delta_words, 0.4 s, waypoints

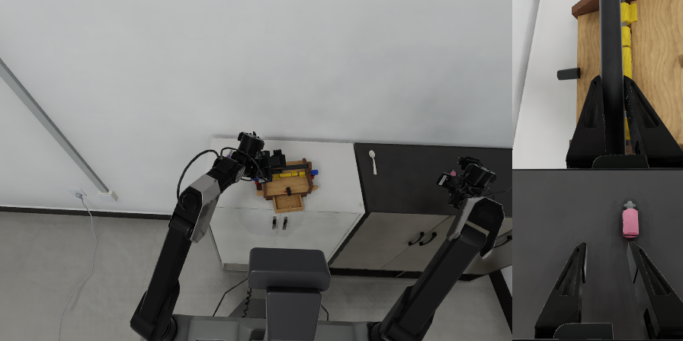R 708 876 568, 35 54 76, 91 0 -42, 35. L 78 810 557, 70 61 36, 11 41 -91, 17. Camera 927, 0 83 56, 100 0 0

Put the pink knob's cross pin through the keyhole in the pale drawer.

R right 24 down 4 away 5 cw 1 open 1 L left 1 down 8 near 2 tipnear 1 tipleft 1 close 17
